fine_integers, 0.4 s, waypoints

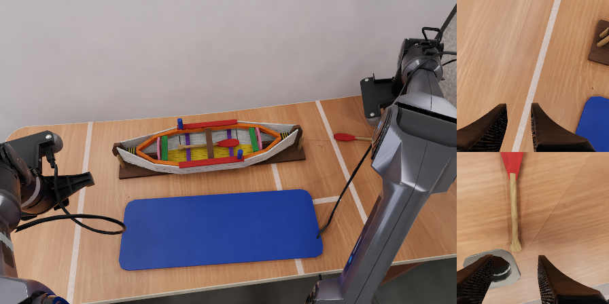R 390 -442 58, 2 -21 -98, 97 -22 6, 42. L 254 290 122, 30 16 -94, 32 -95 -6, 23. Camera -31 6 646, 56 -7 -83, -12 -99 0
38990,-44212,5758,23213,18353,-1774,4229,25399,29047,12154,-29472,-4606,-4998,2269

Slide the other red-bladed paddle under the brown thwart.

39263,-42514,2402,23591,18791,-2051,2298,25424,29047,12200,-29428,-4567,-4989,2322
